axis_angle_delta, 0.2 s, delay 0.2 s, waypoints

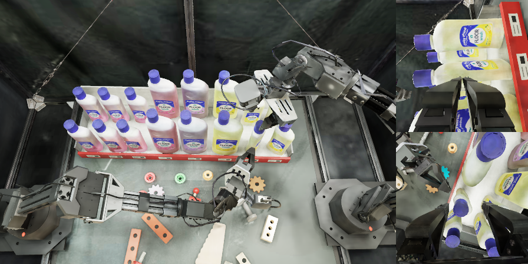R 210 -172 234, -11 31 -94, 94 34 0, 53. L 162 -171 127, 80 -58 -15, -10 11 -99, 0. Camera -140 -20 875, 44 1 -90, -1 -100 -2

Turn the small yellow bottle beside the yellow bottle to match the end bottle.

right position: -0.5 -1.5 -2.5; rotation: 0.03 0.10 0.99 5.5; gripper: 5.4
left position: 0.0 -1.4 0.6; rotation: -0.87 0.48 0.09 1.2
